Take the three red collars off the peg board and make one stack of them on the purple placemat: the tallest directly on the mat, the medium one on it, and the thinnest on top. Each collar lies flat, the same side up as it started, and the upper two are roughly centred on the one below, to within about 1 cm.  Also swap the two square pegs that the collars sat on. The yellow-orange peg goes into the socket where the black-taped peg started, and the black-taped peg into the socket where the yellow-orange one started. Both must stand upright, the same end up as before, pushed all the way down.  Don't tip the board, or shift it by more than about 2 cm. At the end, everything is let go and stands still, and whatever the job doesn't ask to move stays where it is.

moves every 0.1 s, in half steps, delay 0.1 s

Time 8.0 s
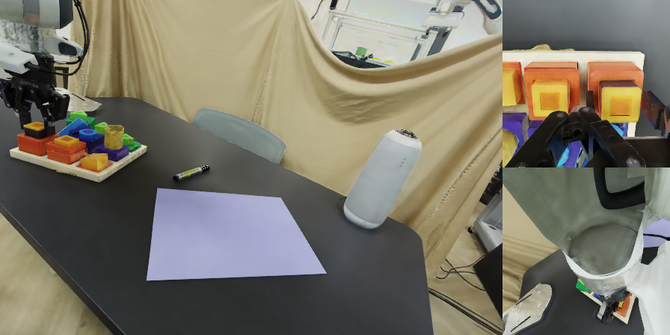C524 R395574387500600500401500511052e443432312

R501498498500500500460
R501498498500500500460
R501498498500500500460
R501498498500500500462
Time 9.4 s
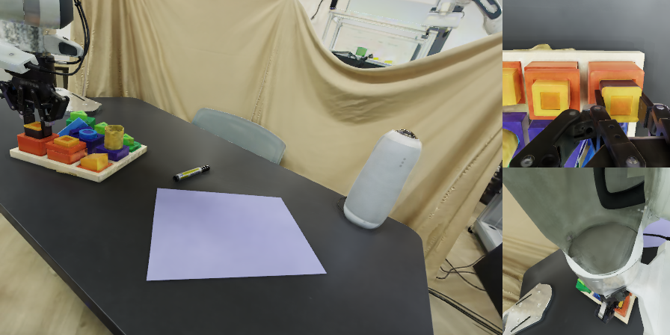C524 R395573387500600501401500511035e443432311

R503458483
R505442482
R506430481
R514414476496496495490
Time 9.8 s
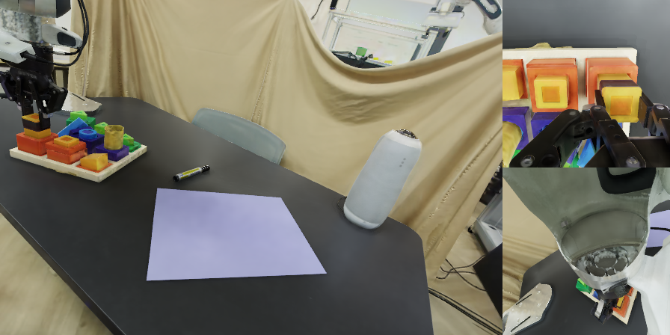C524 R395568387498600502401498513035e443429308

R519402469496494495490
R542428450496494495490
R564460430495494493490
R575492418495494493490
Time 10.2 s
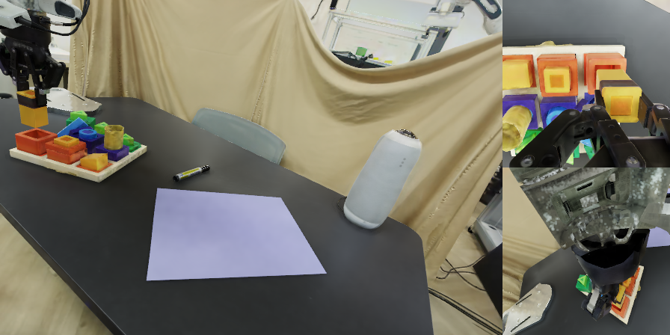C524 R397554384498600502401498513035e440421296

R577510415496496495490
R572516419
R568516423
R562528429
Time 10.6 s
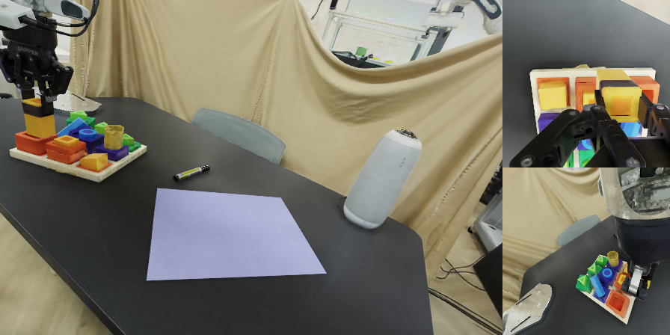C524 R407555373500600500401500514035e438417287

R558540436500494500490
R551544446502492501490
R533552466502492501490
R519554483502492501490
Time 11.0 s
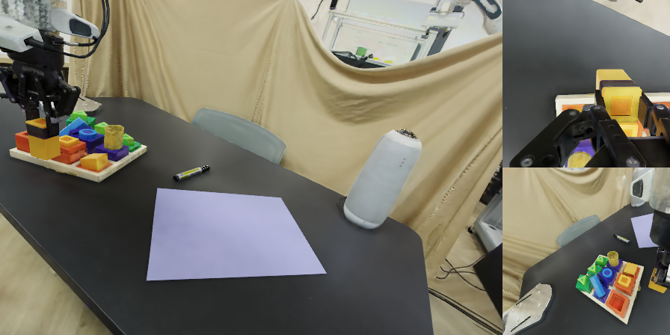C524 R416561363500600499401500514035e439416283

R509552496503492499490
R501542503502492497490
R499528506502494497490
R497522510
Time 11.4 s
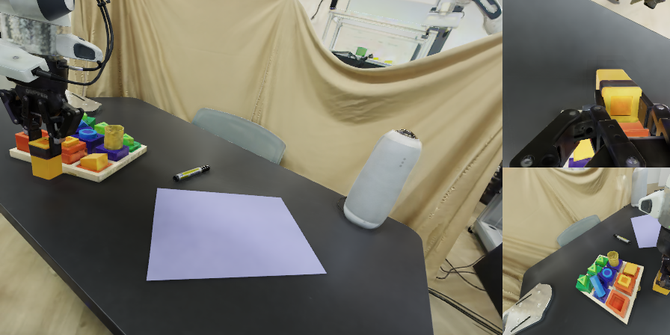C524 R418569361499600499401500512035e439417288

R498520512
R497520514
R493520512
R490518513
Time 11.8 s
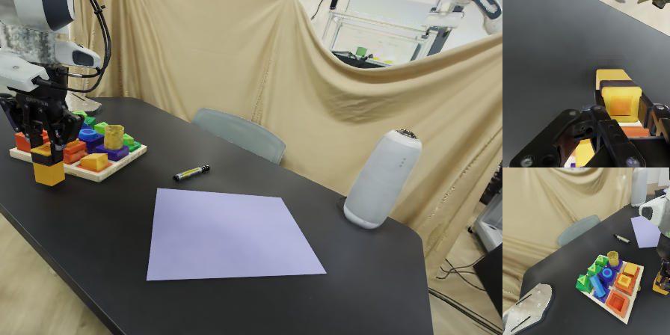C524 R419572360502600500401502511035e439418291

R489520512
R489522512
R489518512
R487512511
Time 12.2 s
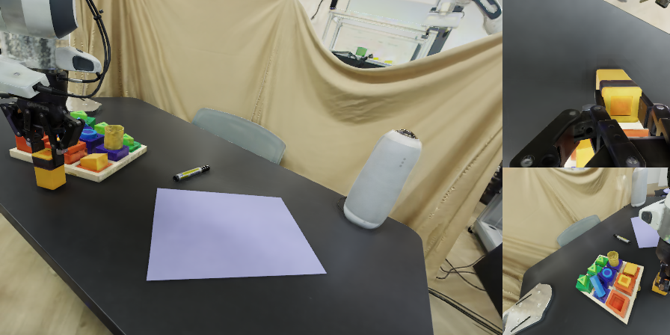C524 R419574360502600500401502511035e440419293

R489508512500500504528
R489506512500500504528
R490506513501500503528
R490506510501500503520
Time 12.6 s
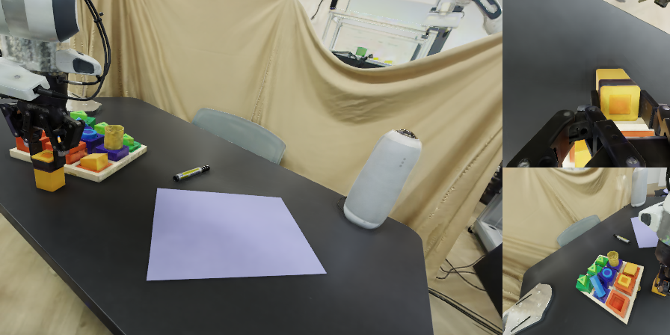C524 R419575361501600500401501511047e441420294

R491506509501500503510
R493504505
R496502503
hold
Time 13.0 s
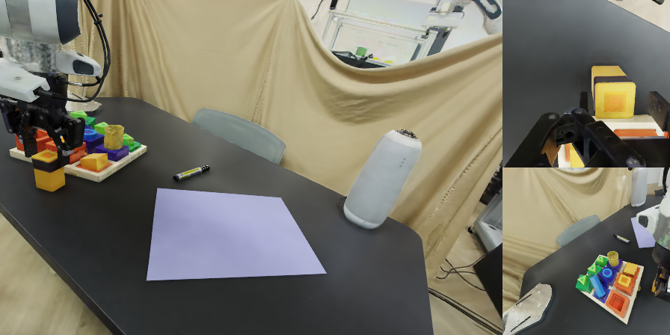C524 R418576362500600500401500511062e443421295

hold
hold
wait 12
R502476497
R503452495
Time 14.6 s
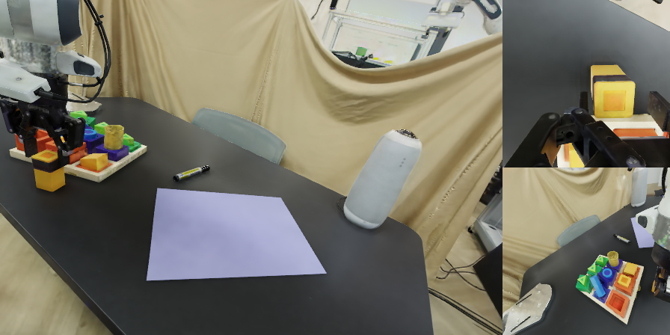C524 R418575362500600500401500512062e443421294

R483438511498498499495
R469434524497496498495
R443460549496496495487
R421480573497496498490
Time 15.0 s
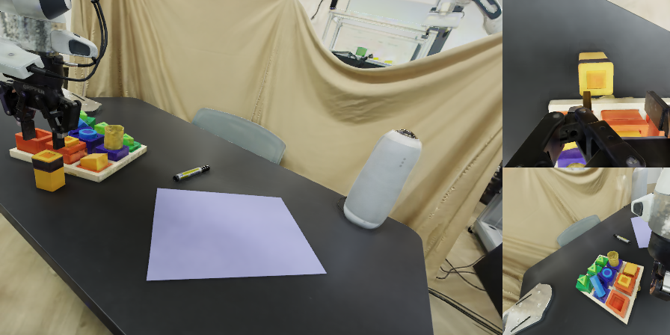C524 R413566366500600502401500512054e438418291

R409496589496498500484
R401506596494500503491
R411516586493500505488
R424524575492500507495
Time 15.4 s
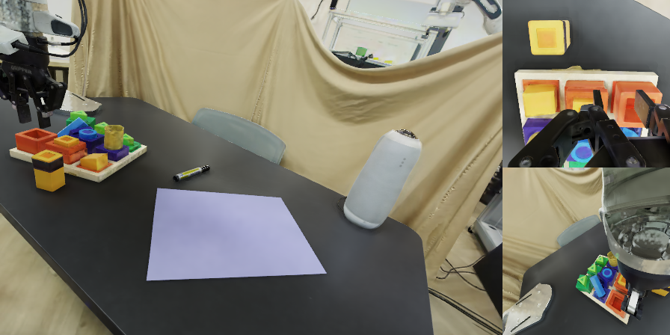C524 R399564379503600503401503510037e435420299

R443534558492502507494
R456538546492502507500
R469542531492502507500
R478544522493502505500
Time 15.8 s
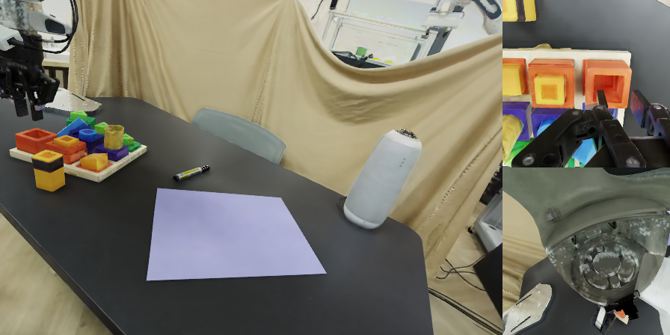C524 R392566387502600503401502511031e437426307

R486540513494502503500
R492538507494500503500
R494532503494500503500
R495528504
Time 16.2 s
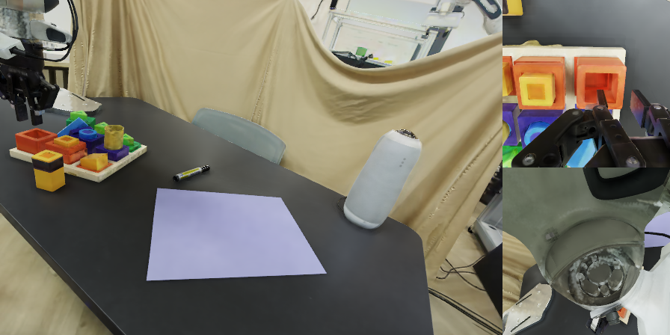C524 R391569388501600502401501511031e438429311

R495524504
R496520503
R496516503
R496516503
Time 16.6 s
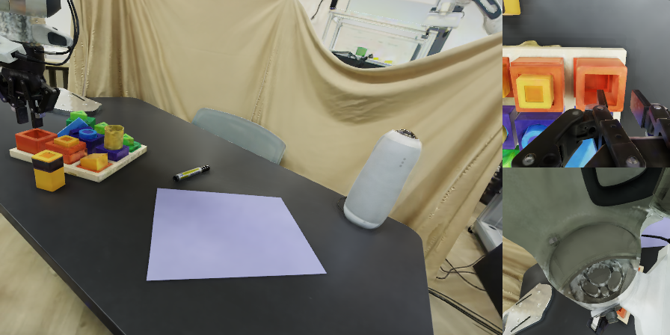C524 R391571388501600502401500511031e439430312

R496514503
R496516503
R497514501
R497510501
R499506502
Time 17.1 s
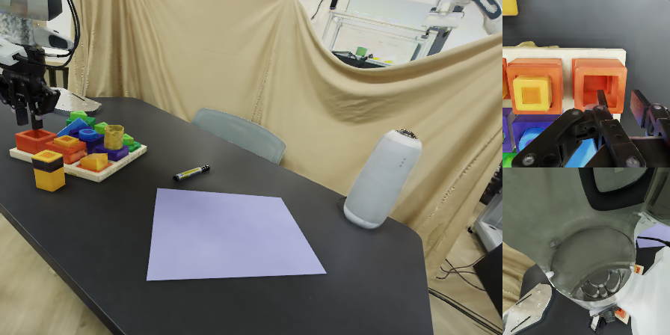C524 R390572388500600500401500511031e439431313

hold
hold
hold
R501496498
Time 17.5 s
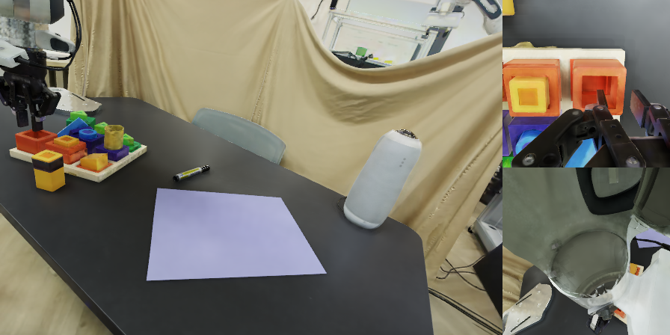C524 R390573389499600500401500511031e440432314

R502496497
R504496497
R504496497
R504496497
R504496497
R504496497
R504496497
R504498497
R502498497
R500500496
R500500496
R500500496
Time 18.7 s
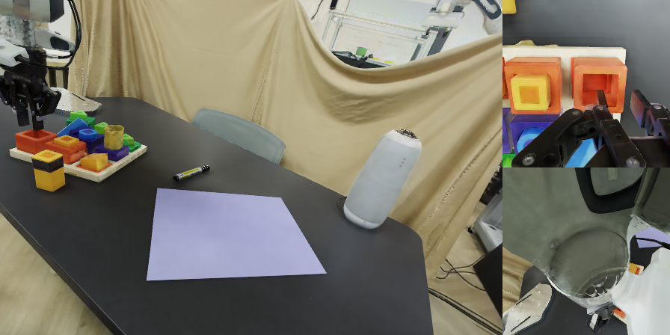C524 R390573389500600500401500511031e440432314

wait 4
R492506502500504500500
R485512503500506500500
R485522503500506500500
R487532502500508500500
R490540506502508501500
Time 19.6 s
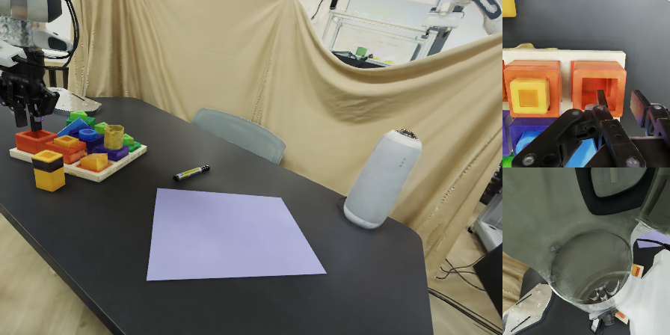C524 R390573388501600499401501511031e439432314

R489546508501506503500
R486536508503506504500
R484526507502506505500
R484518512503506506490
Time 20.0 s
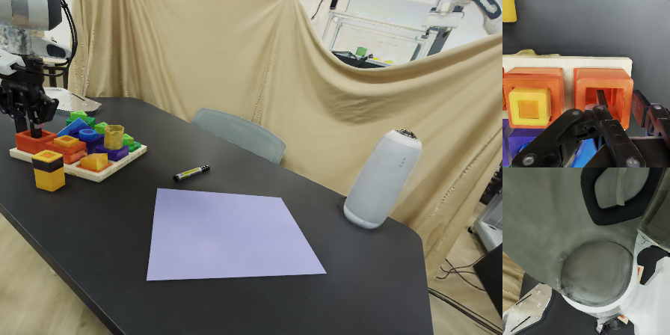C524 R391577386502600499401502511031e438433316

R485514515504506505490
R486514513503506504492
R486514513503506504500
R484514512503506504500
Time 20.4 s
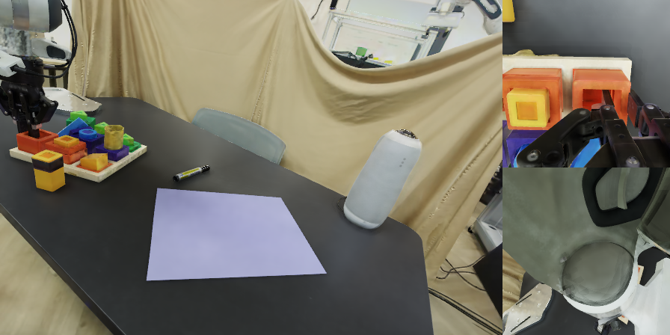C524 R390577387502600499401502511020e439434316

R487512511503506504500
R490510510
R493506508
R497502505
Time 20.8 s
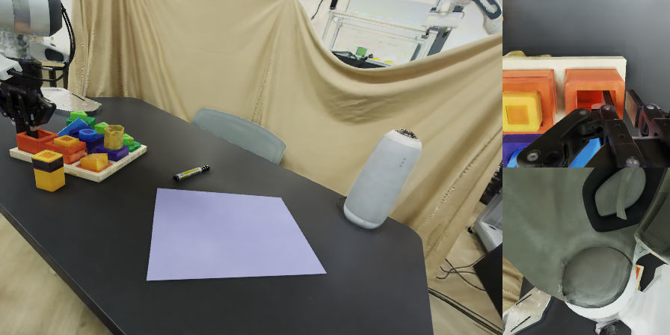C524 R389579388501600500401501514020e439435317

hold
R502498501500500500480
R503498499500498500480
R501498498500498500484
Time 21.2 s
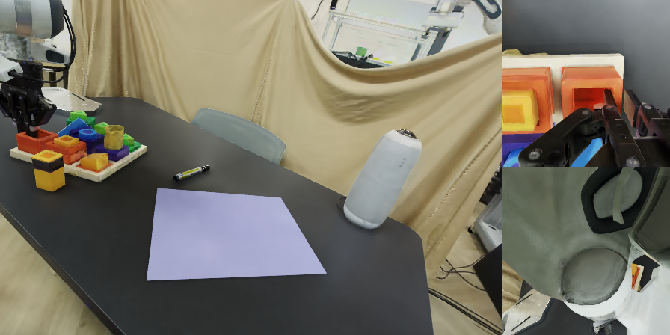C524 R388579388500600500401500514013e439436318

R502498497500498500492
R502498497500498500492
R502498497500498500492
R502498497
R502498497
R502498497
R502498497
R503490495
R504482493
R503468490
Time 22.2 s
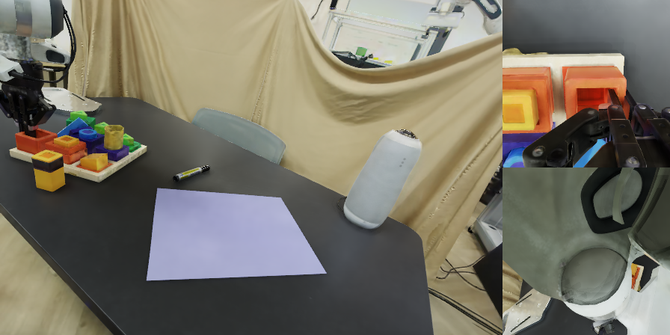C524 R388579388500600500401500514008e439435318

R504456489
R508432486
R509414484
R531392476
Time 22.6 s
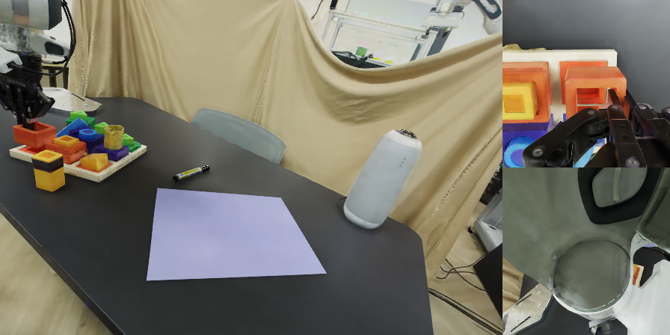C524 R387574389498600502401498513008e440433314

R552378467497502494492
R598402451495508493492
R634434440496516491492
R656474429496522491492
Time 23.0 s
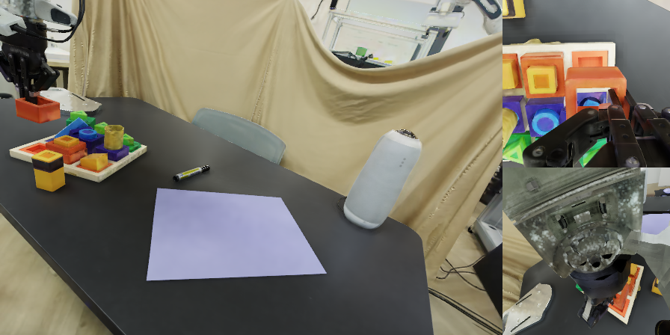C524 R396557387497600502401497517008e439423300

R662500427495526493492
R656512433496526495492
R649516441498526499492
R646514451498526499492
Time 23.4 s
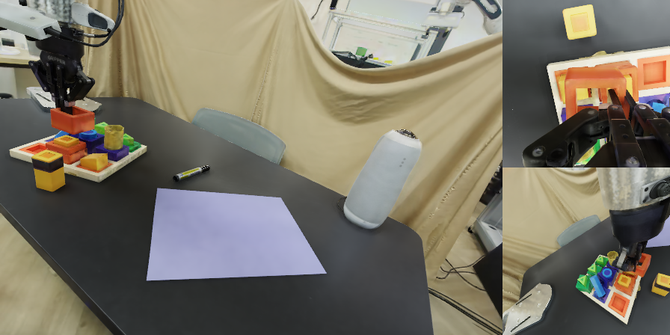C524 R418557379500600500404500528008e438418290

R644514459500528500492
R644512468500528500492
R645514473500528500492
R648514477500526500492
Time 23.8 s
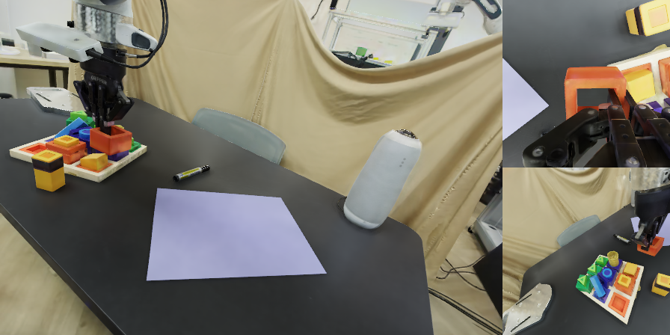C524 R444560372500600499410501543008e441417285

R649512482502526501492
R650514489502526501492
R648518493503526504492
R643532494502524505492
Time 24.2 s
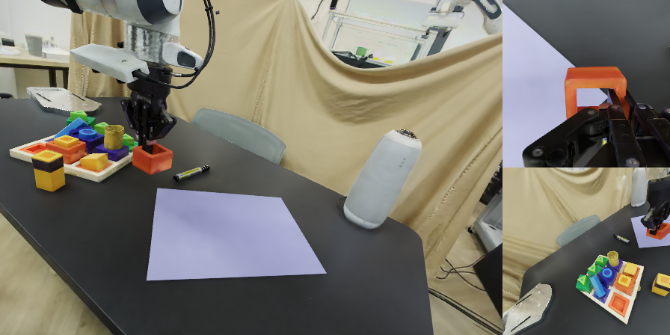C524 R468562367503600499417503555008e447419283

R637544496501526507492
R615560500501518507492
R591572505501512507492
R555574512499506506492
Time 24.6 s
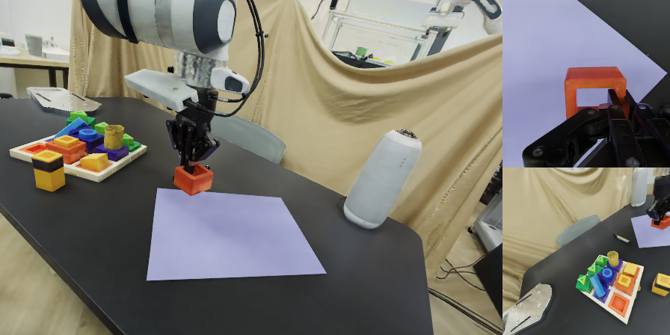C524 R486567364503600500422502562008e456423282

R531572517499506506492
R513560521500506504492
R506550522501506503492
R503538520
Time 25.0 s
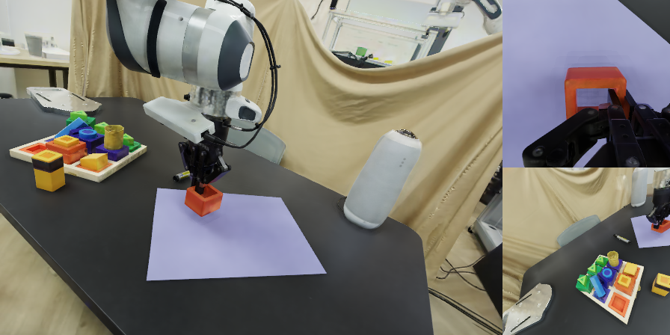C524 R491577364500600500422500562008e465431283

R505530516
R504524514
R504520514
R504516514
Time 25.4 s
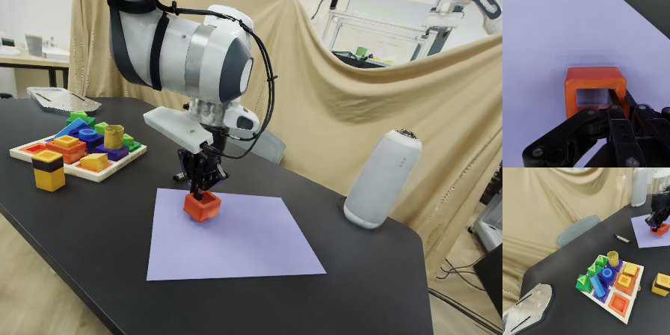C524 R491580364500600500422500562008e468433285

R504512514
R505508512
R505506512
R505506512
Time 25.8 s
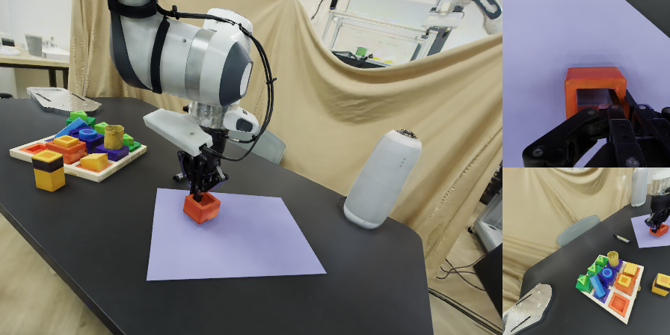C524 R491581365500600500422500562008e468434285

R504506509
R502506505
R501504503
hold
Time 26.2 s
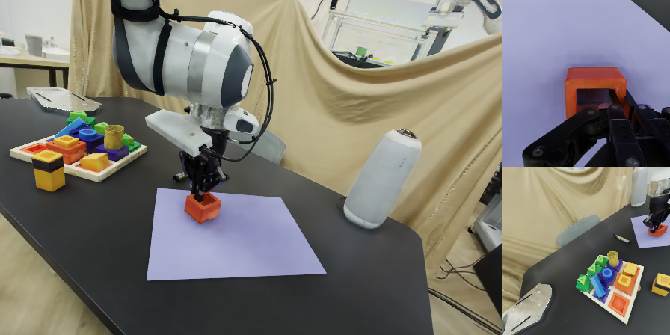C524 R492581366500600500423500564008e469435286

hold
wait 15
R503506502
R506512506
R504510505
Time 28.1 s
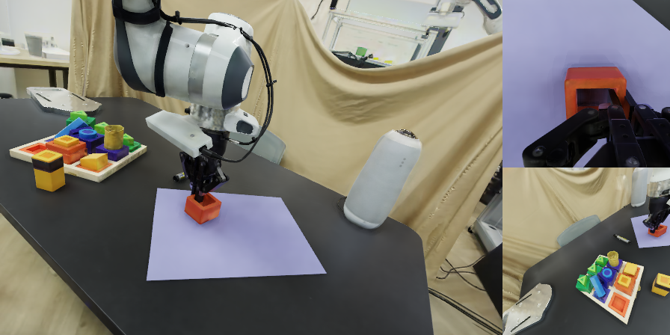C524 R492582366500600500423500564008e469435286

R503510504
R502508505500500500520
R502508505500500500520
R502508505502502501519
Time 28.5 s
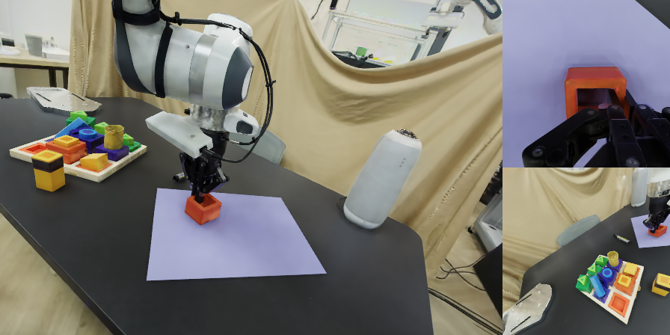C524 R492582366501600500423501563018e469435287

R502508505502502501510
R503508504
R502506505
R501506507
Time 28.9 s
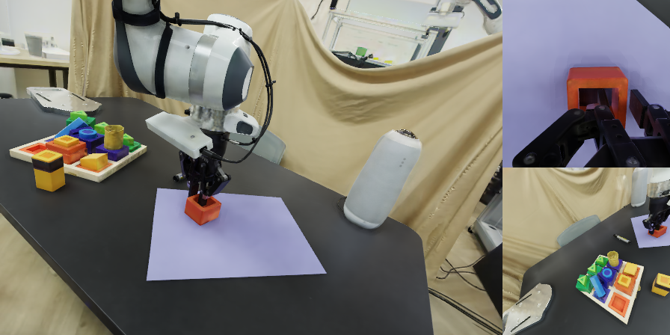C524 R492582366501600499423501564028e469435287

R499506506
R499504506
R498502503
hold
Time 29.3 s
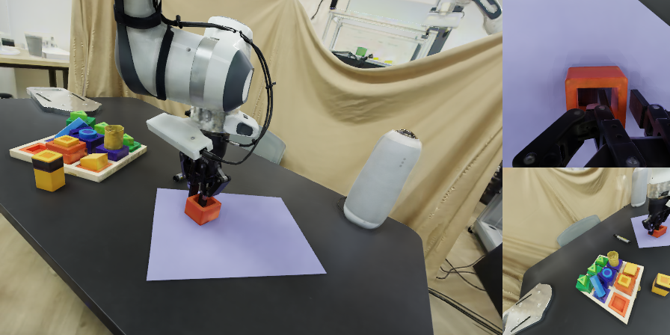C524 R492583366500600500423500564028e470436287

hold
R498474499
R497448496
R478412495
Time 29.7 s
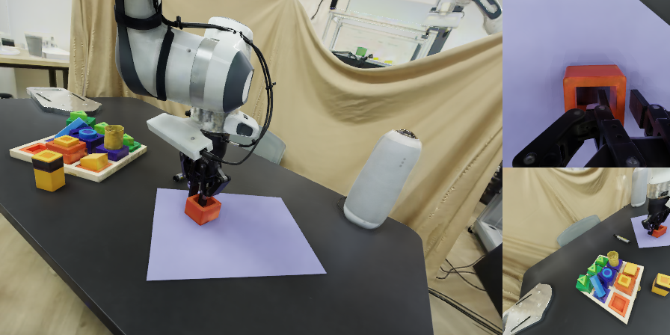C524 R492583367500600501423500564028e469435286

R458380488
R415386480494488499500
R380406472490476497500
R353440469489468496508
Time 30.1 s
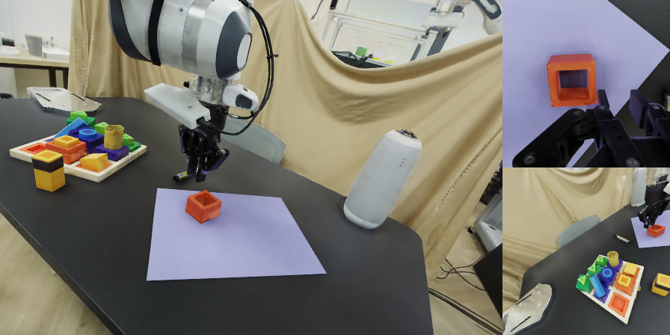C524 R484567373499600505422496563028e462428283

R344464468489466499508
R346478469490464497510
R352484475492464498500
R354486479493464496508
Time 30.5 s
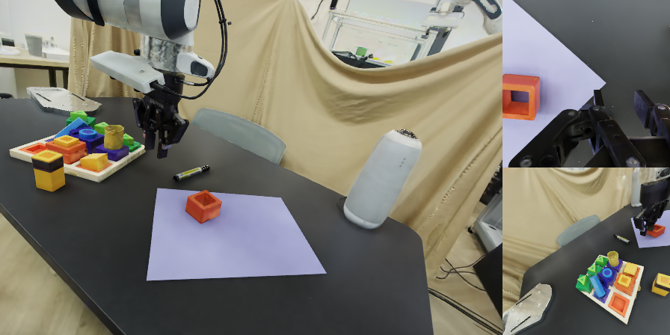C524 R459563374499600502413498549041e451422284

R355488486495464497500
R355488493496464495507
R358490501496464495500
R363490516496466495508
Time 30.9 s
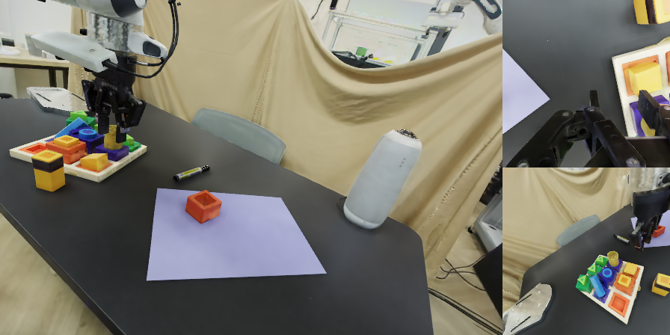C524 R436561376499600502405498533049e444419287

R368492527496468495500
R392504534495472497505
R414516539495476497500
R447534530494486499500
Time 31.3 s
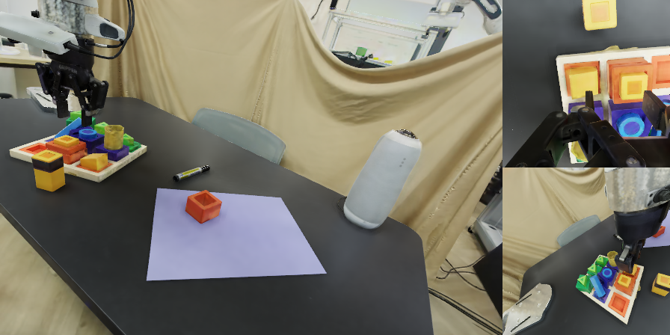C524 R416560383501600503401500517054e441420294

R469550519493494501500
R485554506492498502500
R494552499492500502500
R497540496495500502500
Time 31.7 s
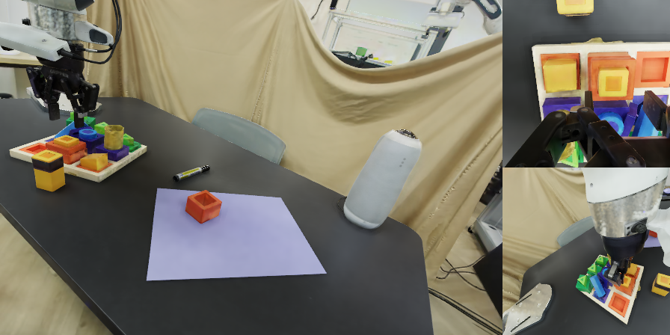C524 R412565386501600502401500514054e443424300

R500530496
R499522497
R499516497
R498510499
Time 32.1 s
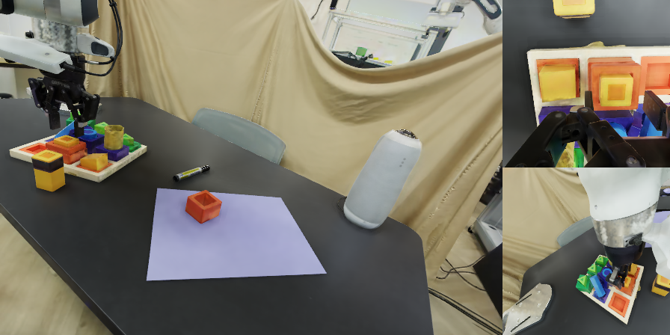C524 R412570385500600501401500514054e445427303

R498506499
hold
hold
hold
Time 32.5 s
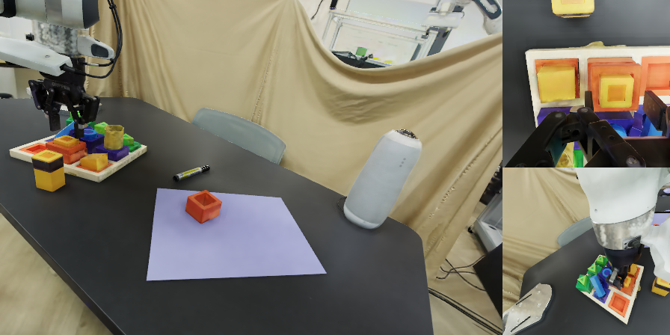C524 R412570385500600501401500514054e446428304

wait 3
R499506497
R499512497
R499518497
R498518499
R496518503
R498518503
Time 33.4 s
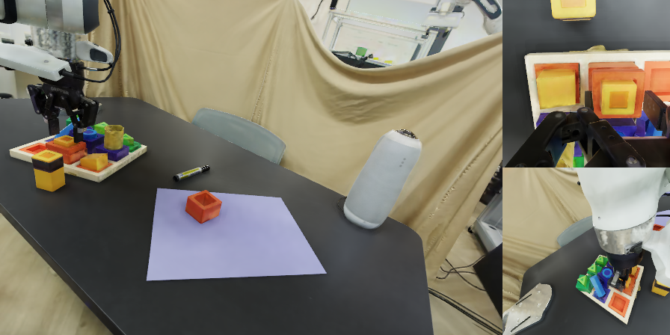C524 R412573385501600500401501514054e446429306

R497512505
R498508503
R497502505
R500500504
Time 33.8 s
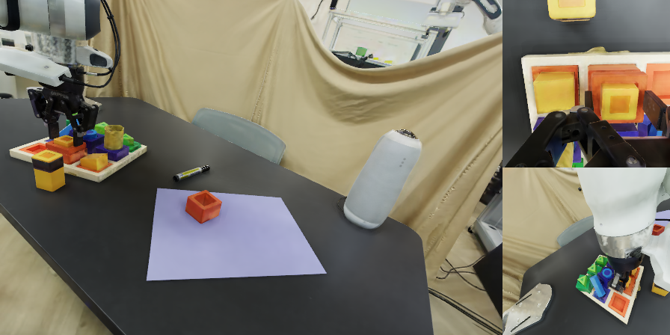C524 R412575385500600500401500514054e447430307

R500498504
R500498504
hold
hold
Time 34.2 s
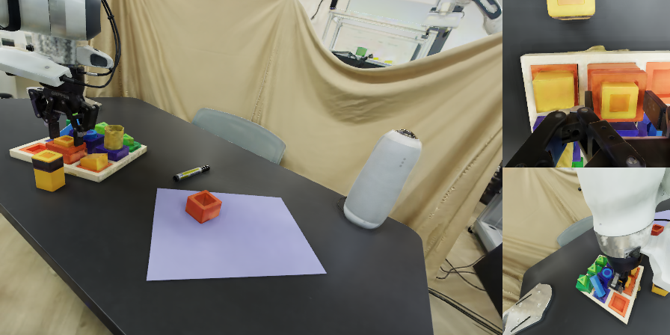C524 R412575385500600500401500514054e447430307

hold
hold
R500500500500500500460
R500500500500500500460
R500500500500500500460
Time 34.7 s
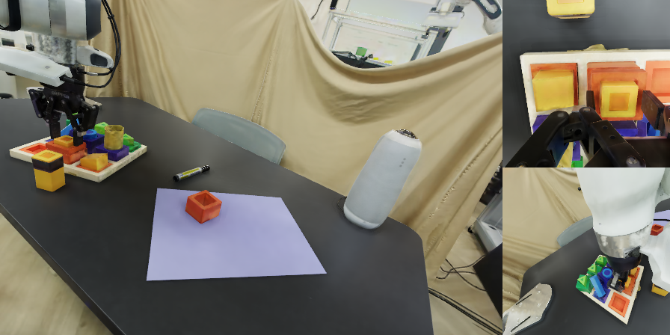C524 R412575385500600500401500514046e447430307

R500500500500500500460
R501500498498500499467
R501500498498500499467
R501500498498500499467
